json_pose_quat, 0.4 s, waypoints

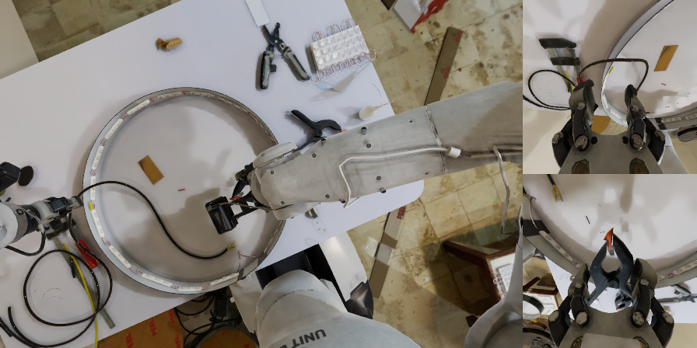R 316 -10 123, -1 27 -96, 100 4 0, 76. L 448 405 141, 4 2 -100, 18 -98 -1, 52. Camera 341 -40 759, 0 0 -100, -40 -91 0
{"right": {"position": [0.316, -0.010, 0.123], "rotation": [0.098, -0.685, -0.716, -0.096], "gripper": 0.076}, "left": {"position": [0.448, 0.405, 0.141], "rotation": [0.008, -0.996, -0.091, -0.019], "gripper": 0.052}}

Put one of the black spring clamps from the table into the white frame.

{"right": {"position": [0.332, 0.043, 0.052], "rotation": [0.098, -0.690, -0.711, -0.097], "gripper": 0.057}, "left": {"position": [0.448, 0.405, 0.142], "rotation": [0.007, -0.996, -0.092, -0.022], "gripper": 0.053}}
